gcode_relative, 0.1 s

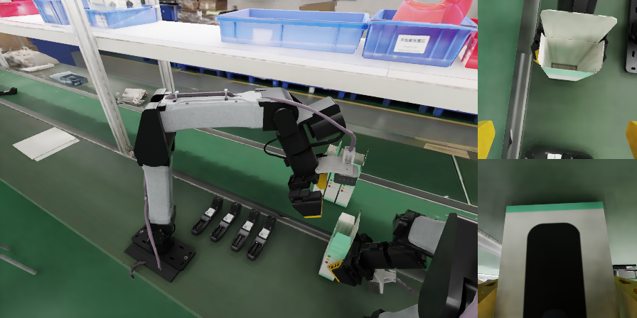R 179 -172 61, 2 70 -71, -100 4 0, 66. L 185 -90 237, 4 -50 -86, -99 -12 2, 93. Camera -233 -110 636, 69 39 -61, 49 -87 0

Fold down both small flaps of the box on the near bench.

T1 G91 G1 X0.0 Y0.0 Z0.0 A0.0 B0.0 C0.0 S63.8
T2 G91 G1 X0.2 Y-3.7 Z0.4 A-0.1 B-0.3 C-0.6 S94.0
